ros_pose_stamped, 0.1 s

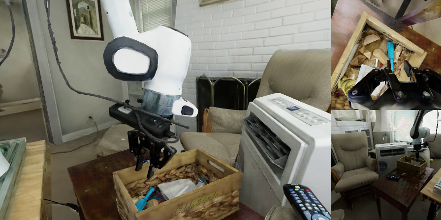R 360 -110 150, -21 18 -96, -47 84 26, 35. Camera 195 -559 425, 45 86 -24, 88 -48 -6
pose: {position: {x: 0.3602, y: -0.1102, z: 0.1498}, orientation: {x: 0.254, y: -0.957, z: -0.116, w: 0.080}}
gripper: {position: 0.0353}

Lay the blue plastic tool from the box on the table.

pose: {position: {x: 0.3573, y: -0.1091, z: 0.1030}, orientation: {x: 0.260, y: -0.952, z: -0.141, w: 0.077}}
gripper: {position: 0.0355}
